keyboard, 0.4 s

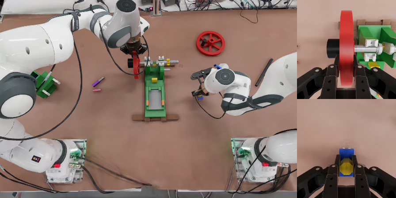R 273 988 375, -4 99 17, 94 -2 33, 23. L -95 831 539, 0 100 6, 100 0 1, 23. Camera 1042, -3 94 33, 100 3 0

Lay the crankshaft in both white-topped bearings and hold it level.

R> f10 x23 L> x23
